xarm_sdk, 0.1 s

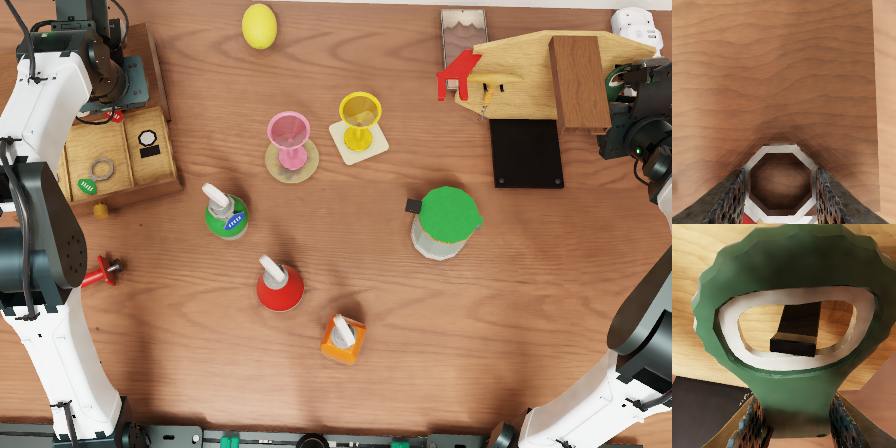R 502 -414 117, 80 22 -55, 24 -97 -4, 33. L 521 315 75, 36 10 -93, 23 -97 -1, 36. Camera 47 -26 869, 32 1 -95, 3 -100 0
right.set_servo_cartesian([501.7, -413.6, 117.3, -176.2, -56.5, 10.7])
right.set_gripper_position(292)
left.set_servo_cartesian([520.7, 315.0, 75.2, -179.3, -21.7, 13.1])
left.set_gripper_position(323)

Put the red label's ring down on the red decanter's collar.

right.set_servo_cartesian([505.0, -413.5, 116.0, -176.1, -56.3, 10.4])
right.set_gripper_position(0)
left.set_servo_cartesian([536.1, 317.8, 106.6, -179.8, -24.6, 13.3])
left.set_gripper_position(0)
